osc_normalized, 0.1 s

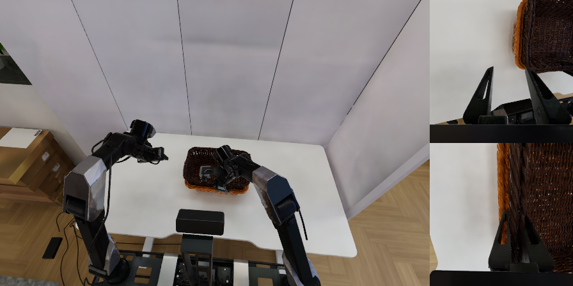R 342 -17 125, 16 40 -90, 99 -3 16, 15. L 372 211 238, 41 -30 -86, -3 -95 32, 45. Camera -130 -43 937, 66 4 -75, 8 -100 1

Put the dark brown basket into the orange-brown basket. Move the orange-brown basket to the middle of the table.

[0.000, 0.000, 0.007, 0.006, -0.002, 0.000, 0.07, 0.000, 0.000, 0.000, 0.000, 0.000, 0.000, 0.07]
